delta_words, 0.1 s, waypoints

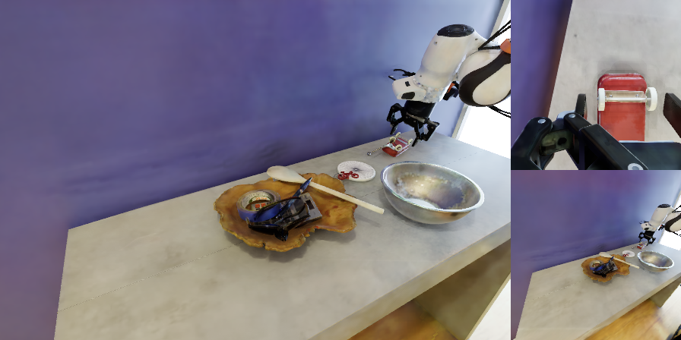R 470 386 820, 1 95 31, 63 24 -74, 72. Camera 424, -1 52 86, 100 3 0

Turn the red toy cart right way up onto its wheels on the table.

R left 1 down 1 near 1 tipaway 0 close 52
